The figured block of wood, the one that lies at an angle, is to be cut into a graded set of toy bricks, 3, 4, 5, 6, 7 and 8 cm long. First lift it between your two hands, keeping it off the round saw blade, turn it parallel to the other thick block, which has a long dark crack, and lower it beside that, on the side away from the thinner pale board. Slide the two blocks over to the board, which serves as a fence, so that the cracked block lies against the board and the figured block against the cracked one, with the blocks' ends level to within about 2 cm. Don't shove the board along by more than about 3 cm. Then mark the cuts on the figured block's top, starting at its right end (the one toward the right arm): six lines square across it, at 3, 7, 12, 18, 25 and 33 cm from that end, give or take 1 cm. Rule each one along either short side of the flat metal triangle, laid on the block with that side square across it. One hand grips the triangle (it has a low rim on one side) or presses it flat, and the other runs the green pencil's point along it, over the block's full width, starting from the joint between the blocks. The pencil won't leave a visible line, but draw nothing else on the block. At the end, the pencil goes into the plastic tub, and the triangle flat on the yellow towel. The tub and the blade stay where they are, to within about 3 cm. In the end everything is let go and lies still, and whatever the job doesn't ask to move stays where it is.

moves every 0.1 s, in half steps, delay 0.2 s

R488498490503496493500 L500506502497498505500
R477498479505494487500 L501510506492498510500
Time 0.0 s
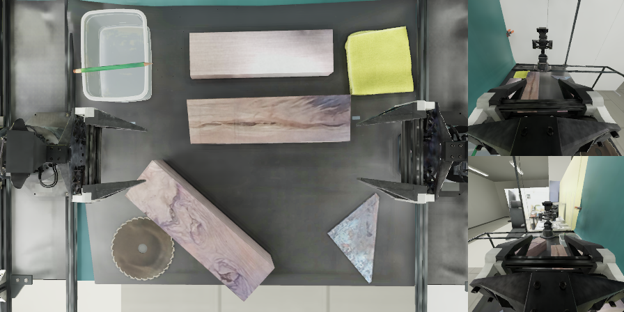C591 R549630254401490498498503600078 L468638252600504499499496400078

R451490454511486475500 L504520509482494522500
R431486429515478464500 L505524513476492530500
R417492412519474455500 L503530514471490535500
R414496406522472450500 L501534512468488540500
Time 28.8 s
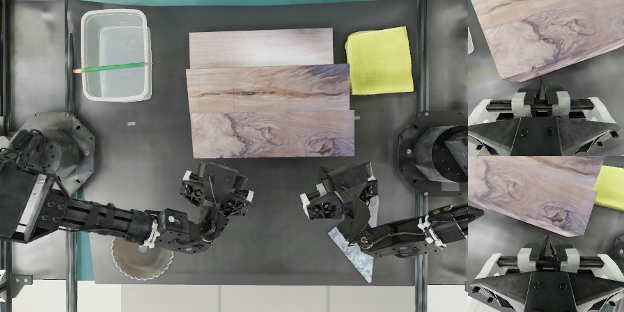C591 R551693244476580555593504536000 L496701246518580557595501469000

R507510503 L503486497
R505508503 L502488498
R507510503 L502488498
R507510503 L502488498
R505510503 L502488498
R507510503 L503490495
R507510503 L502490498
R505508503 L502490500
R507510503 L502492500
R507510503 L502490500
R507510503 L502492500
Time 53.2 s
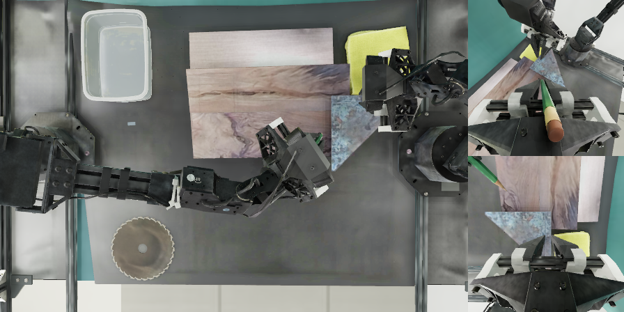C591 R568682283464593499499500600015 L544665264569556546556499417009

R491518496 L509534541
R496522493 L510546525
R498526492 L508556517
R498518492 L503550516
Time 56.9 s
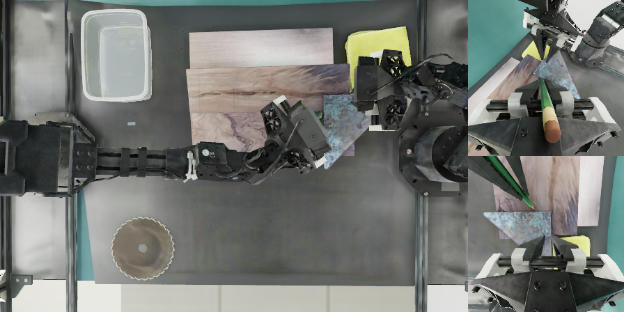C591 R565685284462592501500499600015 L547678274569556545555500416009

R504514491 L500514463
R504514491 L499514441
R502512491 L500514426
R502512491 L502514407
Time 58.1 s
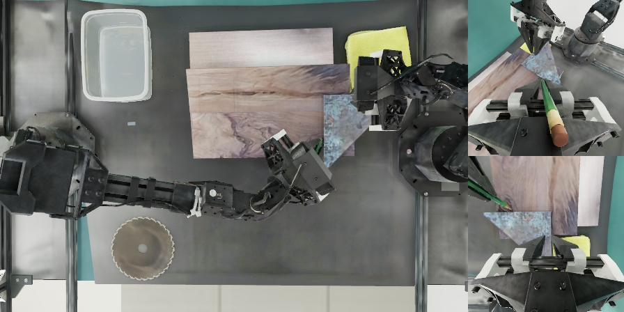C591 R565685284462592501500499600015 L547678258566556551560502420009

R504514491 L499510422494510499492
R504514491 L499510431494510499492
R502512491 L500510434494510499492
R502512491 L500510436494510499492
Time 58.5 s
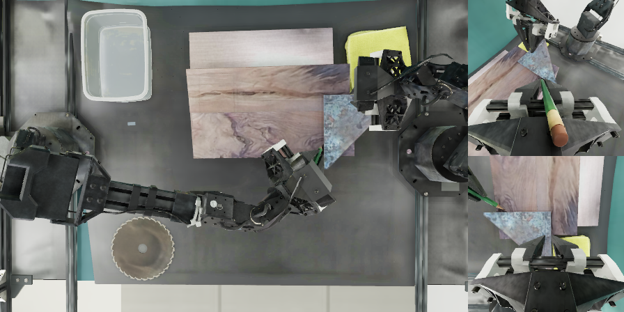C591 R565685284462592501500499600015 L547678254566556551560503420009

R504514491 L500510434496510499492
R504514491 L500510434496510499492
R502512491 L498510437496510501492
R502512491 L498510437494508501492
R504514491 L499510439494508501492
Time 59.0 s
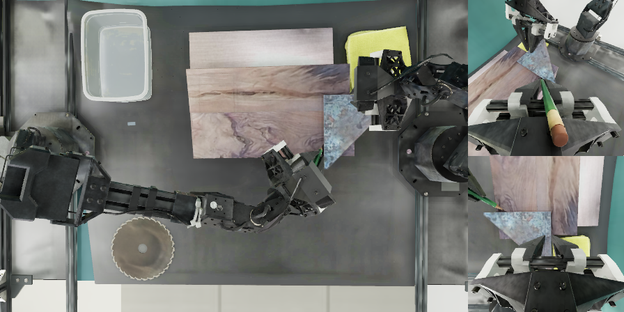C591 R565685284462592501500499600015 L547678254566555551560502420009

R504516491 L499512439494508501492
R504514491 L499510439496510501492
R505514493 L499510439496510501492
R502512491 L499508439496510501492
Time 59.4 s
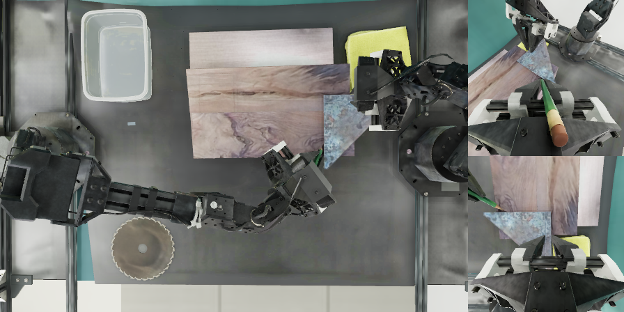C591 R565685284462592501500499600015 L547678254566556551560502420009

R502512491 L499510439496510501492
R502512491 L499508439496510501492
R504514491 L499508439496510501492
R504514491 L499512439496510501492
R502512491 L499510439496510501492
R504514491 L499508439496510501492
R504514491 L500500500500500500492
R502512491
R502512491 L501502496
R504514491 L500502492
R504514491 L501506485
R504514491 L501510475
R504514491 L501510459
R502512491 L501508449
R502514491 L500510434
R504514491 L499508422
R504514491 L498510410496506501492
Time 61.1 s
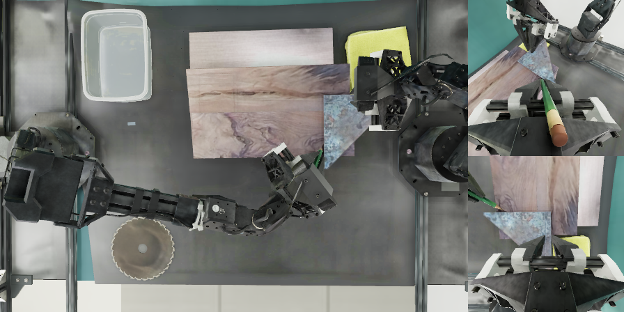C591 R565685284462592501500499600015 L547678254564555553562504422009

R504514491 L498508400494508499492
R502512491 L498508408494510499492
R502512491 L497508421494510499492
R502512491 L498508435496510499492
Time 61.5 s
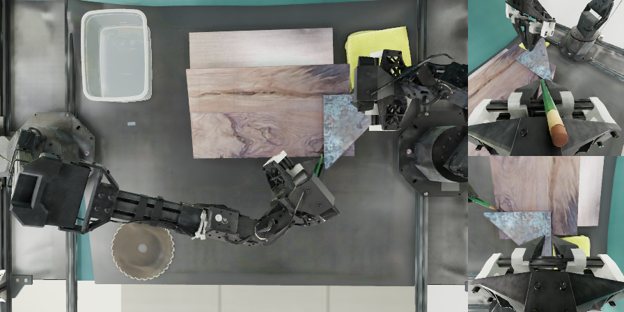C591 R565685284462592501500499600015 L547678250563555555564504423009

R504514491 L500496453498508498492
R504514491 L501488477
R504514491 L501486485
R502512491 L503486487
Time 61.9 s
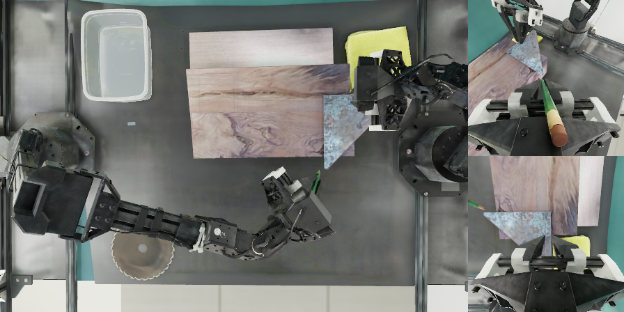C591 R565685284462592501500499600015 L547681241564557551560503420009

R502512491 L503484485
R504514491 L503484485
R504514491 L503484487
R504514491 L503484487
R502512491 L503482485
R502512491 L503484487
R502512491 L503484487
R504514491 L503484487
R504514491 L503484487
R504514491 L503484487
R502512491 L504484489
R502512491 L504484489
R504514491 L502486491
R504514491 L504484489
R502512491 L504484489
R504512491 L504484489
R504514491 L504484489
R504514491 L504484489
R504498491 L501456487498508492492
R502482491 L498426492496512491493
R508474492499498494490 L497398495496510491492
R511466495 L496382501496506493493
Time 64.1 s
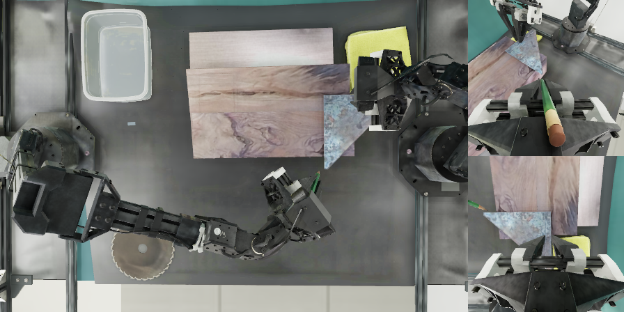C591 R565685283463593501500499600015 L547681241565558550559503419009

R518470498 L502410526496500493492
R526480498 L510430547496500491493
R533488501 L524448579498498490493
R539496500 L531460604498500492493
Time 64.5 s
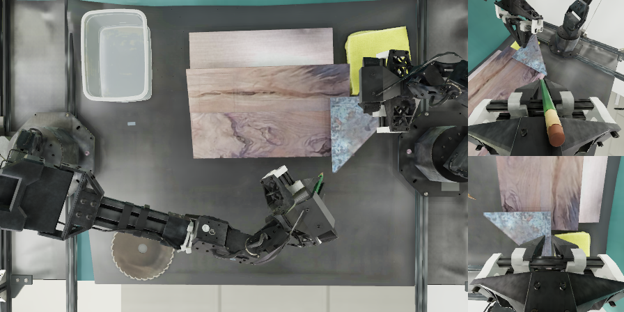C591 R568681282465594499498500600015 L546670242567558546556502417009

R532506497 L533464612498500492493
R526512496 L533470610498500492493
R513516495 L526478590498500492493
R505516497 L520492571498500492493
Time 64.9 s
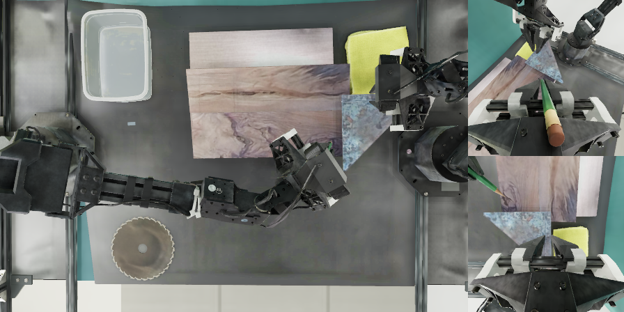C591 R574681283465594500499499600015 L550669260567558547556502417009

R501518496 L519510541499502494493
R501522496 L519520522
R501522496 L516528507
R502522498 L513530501
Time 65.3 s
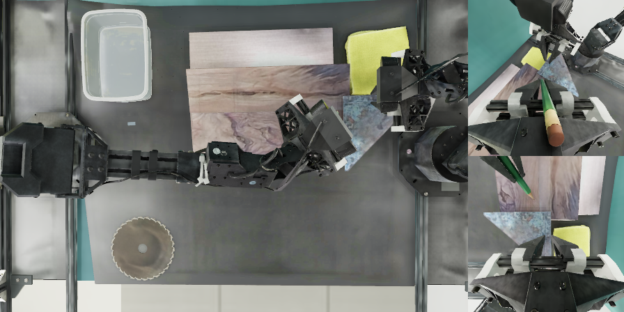C591 R575683283464593500499499600015 L553670274568557547557500418009

R500514498 L509524496
R501510496 L508518498
R503508495 L503518497
R505508495 L502524498498500500493
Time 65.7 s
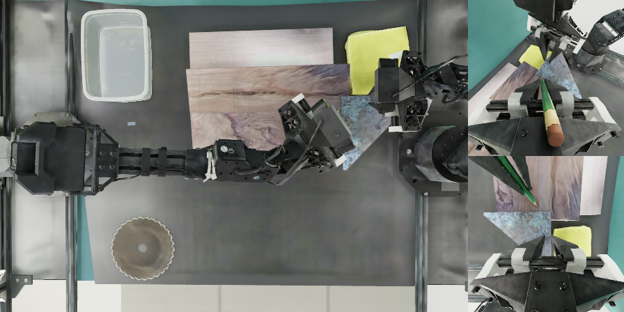C591 R575685283464593501499499600015 L555676274568556546556500417009

R505508495 L499524496
R505510495 L498528498499500504493
R503508495 L498526498
R503508495 L495528497
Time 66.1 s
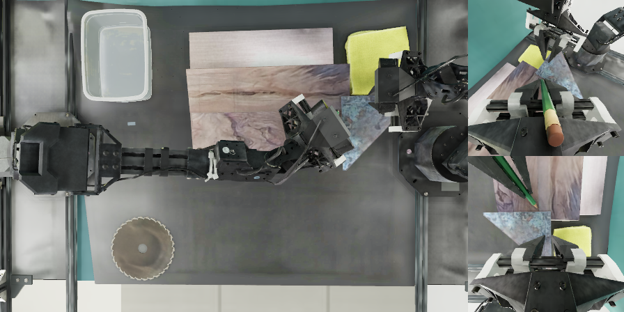C591 R575685283464593501499499600015 L556678274569556546556500417009

R503508497 L495528497
R505508495 L495528497
R503508495 L495526497
R505508495 L495526497
R503508495 L495524497
R505508495 L497526497
R505508495 L495526497
R503508495 L496526499
R503508495 L495524497
R503508495 L495526497
R503508495 L495526497
R503508495 L497526497
R503508495 L496526499
R503508495 L495524497
R503508495 L496526499
R505508497 L495526497
R505508495 L497524497
R503506495 L496526499
R503506495 L497526497
R503506495 L497524497
R503506497 L495524497
R503506497 L496526499
R503506495 L495524497
R503506495 L499486494498500502493
R503506495 L500450490498500498493
R503506495 L499438488
R503508497 L500426484
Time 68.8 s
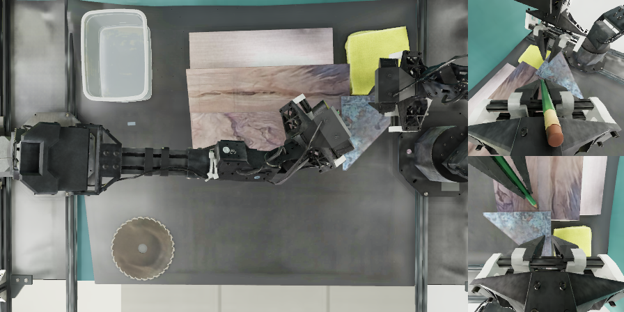C591 R575685283464593501499499600015 L556678274568556546555501417009

R503506497 L503436479498500492493
R505506497 L505448478498502490493
R503506495 L507478476500504490493
R503508495 L507496478498504490493
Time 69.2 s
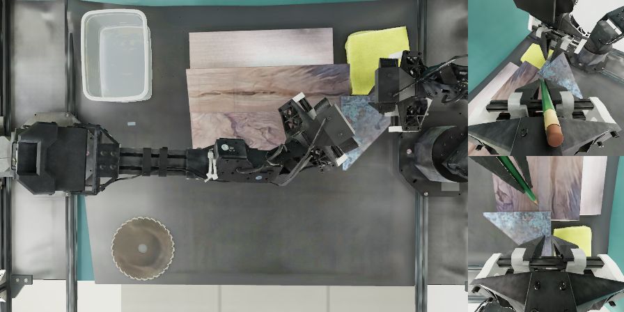C591 R575685283464593501499499600015 L554676275566559547557502418009

R503506495 L506502480500504492493
R503506497 L506508480
R505508495 L504518483500502498493
R503508495 L502524483500502502493
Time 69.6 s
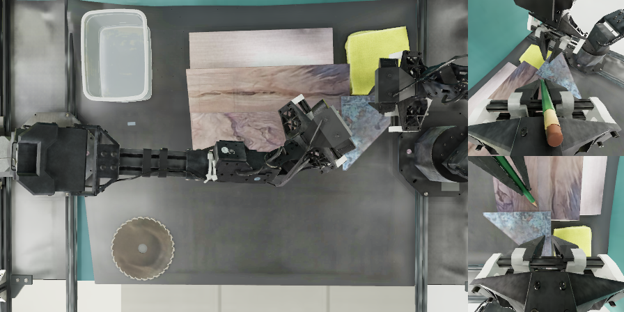C591 R575685283464593501499499600015 L555676274568556547557500418009

R503506495 L500524482
R503506495 L498528482499502504493
R503506495 L500528482497504505493
R503506495 L498528482497502505493
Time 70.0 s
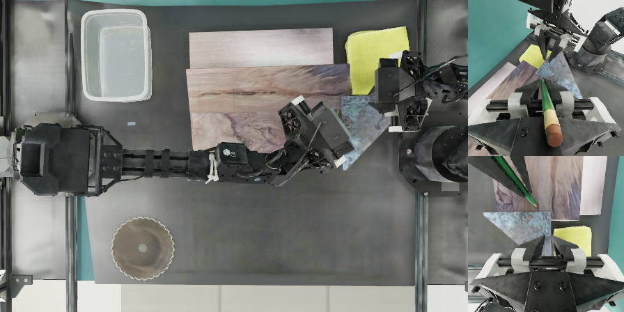C591 R575685283464593501499499600015 L555678274568555548557501418009

R503506495 L498524484
R503506495 L498526482
R503506497 L498526482
R503506497 L498526482
R505506497 L498524482
R503506495 L498524484
R503508495 L498526482
R503506495 L498528482
R503506497 L498528482
R503506495 L500526482
R505506497 L498528482
R505506497 L498524482
R503506495 L498526482
R503508495 L498524482
R503506495 L498526482
R505506497 L498524484
R505508497 L498526482
R503506497 L498528484
R505506495 L498528482
R503506495 L505524474
R505506495 L513520466
R503506497 L512520450
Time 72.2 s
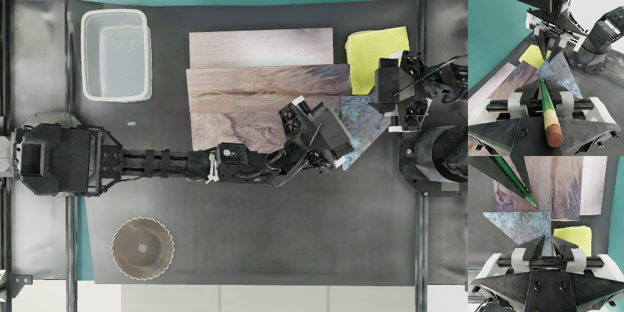C591 R575685283464593501499499600015 L556678274568555548557501418009

R503506497 L508518435
R505508497 L507512419497504503493
R503506495 L507514400497506503493
R503506495 L505514382494510501493
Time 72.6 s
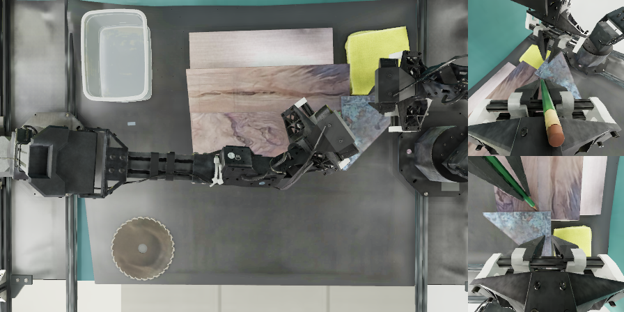C591 R575685283464593501499499600015 L557678274566556550559502419009

R503506497 L507514374494510501493
R503506495 L505514376494510501493
R503506495 L505512382496508499493
R503506495 L503514385496508501493
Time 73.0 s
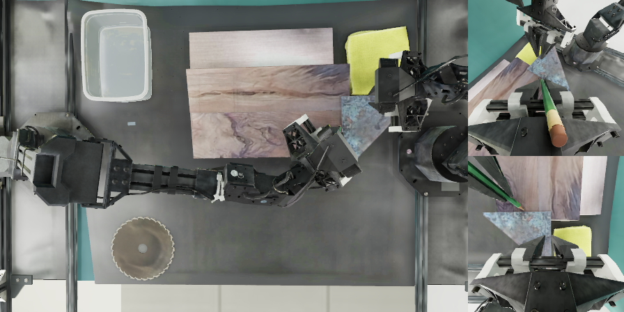C591 R575685283464593501499499600015 L557678265566556550559503419009

R505506497 L501512385494508501492
R503506497 L500512381494510501492
R503506497 L500512381494510499492
R505494495 L499482394495508497492
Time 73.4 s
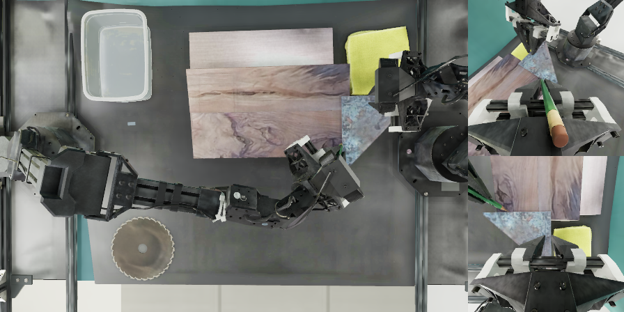C591 R575685283464593501499499600015 L558678255566556550559503420009

R503478495 L498452406495508495492
R499468496 L480426429495508495492
R494460499501500504490 L467400464499506494492
R480468502501500506490 L449404509498502492492
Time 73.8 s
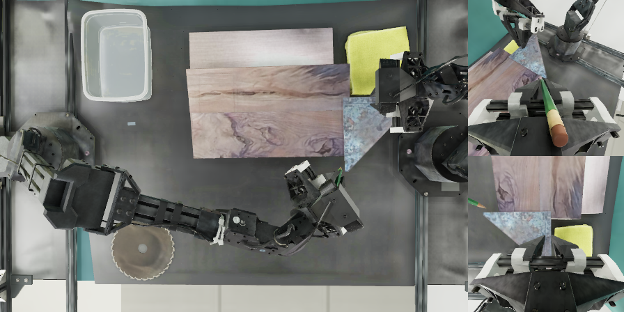C591 R576685282465594499499500600015 L557677242566558547557502418009

R472480502 L434426537498500492492
R459488499 L438452571498500492492
R452490498 L447462602498500492492
R453492500 L469472618498500492492
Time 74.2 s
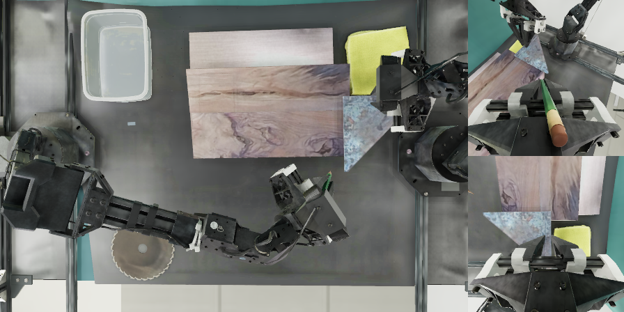C591 R574682283465594499499501600015 L548669243567558546556502417009

R457496501 L487476616498500492492
R468502503 L500484592499500494492
R476504501 L504490575
R484508502 L510502545
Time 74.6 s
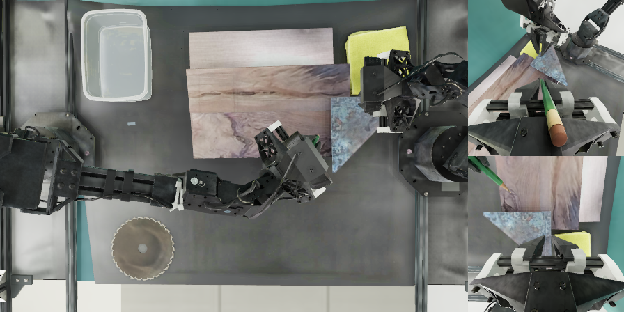C591 R568683282465594499499501600015 L543669263567558546557500418009

R489512498 L514512526501502494492
R493516495 L512526510
R495518495 L511538502
R497512495 L508532498
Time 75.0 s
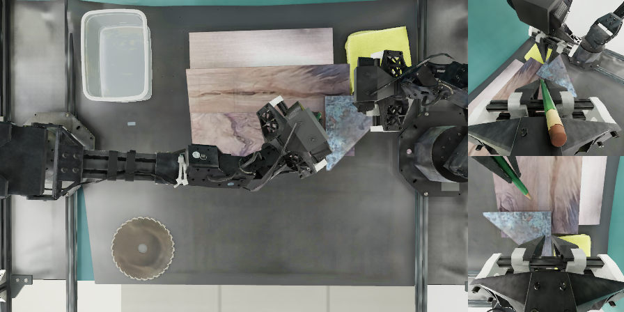C591 R566685283464593500500500600015 L545671273568556547557499418009

R499512494 L505522497
R499512494 L502522498500502500492
R501512494 L502526498500502502492
R499510494 L500522498
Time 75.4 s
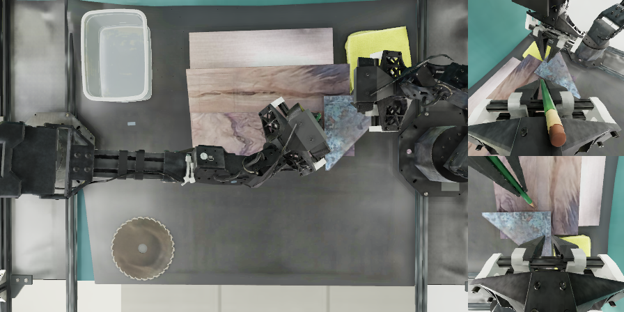C591 R565685283463593501500499600015 L546677273569556546556500417009

R501512494 L496526499499500504493
R501512494 L495526497
R501512494 L495524497
R501512494 L496524499
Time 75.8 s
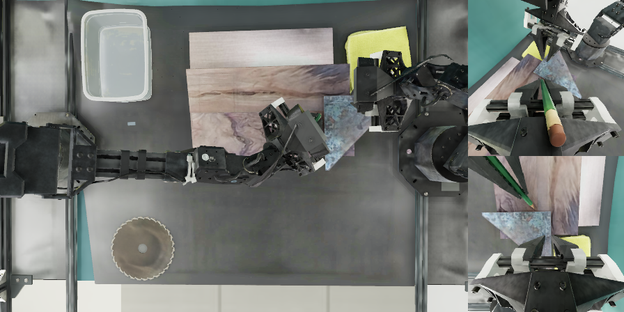C591 R565685283462593501500499600015 L546678273569555546556500417009

R501512494 L496524499
R501512494 L495524497
R499510494 L495524497
R501512494 L495522497
R501512494 L495522497
R501512494 L496524499
R501510496 L496524499
R501512494 L496524499
R501512494 L495522497
R501512494 L496526499
R501512494 L495522497
R499510494 L496524499
R501512494 L495522497
R501512494 L496524499
R501512496 L495522497
R501510494501498496490 L501520487
R501510494500498492490 L507518476
R501510494500498490490 L507516459
R501510494499498488490 L505516448
R501510494498498490490 L506512427
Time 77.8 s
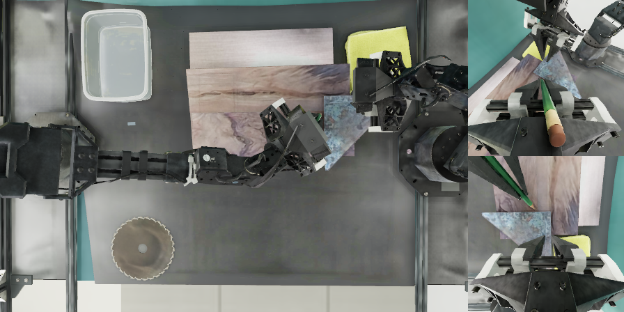C591 R565685283464593501500499600015 L546678273568556548557501418009

R500510492498496492490 L504512409
R501510494499496494490 L505510392496506501493
R501510494 L505510386496508501493
R501510494 L506512388496508501493
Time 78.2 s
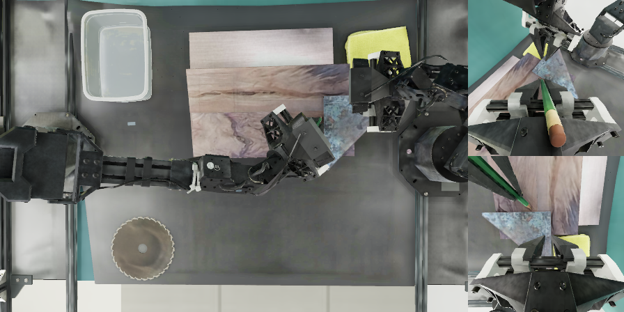C591 R565685283466594502500498600015 L547678269566556550559502419009

R501510494 L504512390494506501493
R501510494 L503512393496506501493
R502510491 L502512391496506501493
R501510494 L502512389496508499493
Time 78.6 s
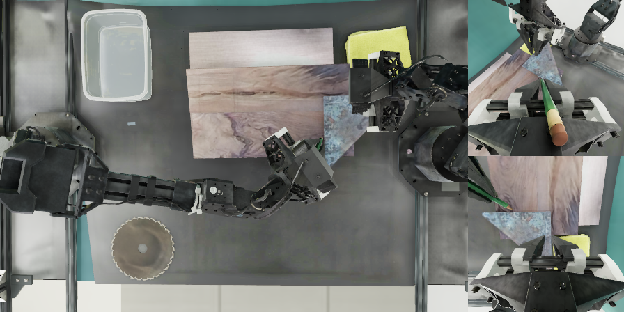C591 R565685283467594502500498600015 L548678259566556550559503419009

R501510494 L500512391494508499493
R501496494 L499482404493508497493
R502482491 L496458419495508497493
R498472492 L478424439497508495493
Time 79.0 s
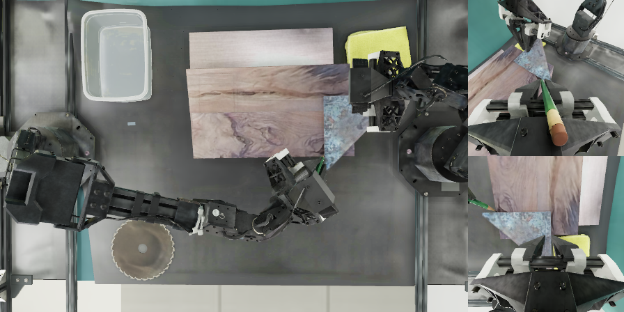C591 R565685283467594501500498600015 L548678248566556550559502419009

R493464495 L463398473498504492493
R475468497 L439406513498500492493
R463476500503498505490 L422434536498500492493
R451484499 L427460567
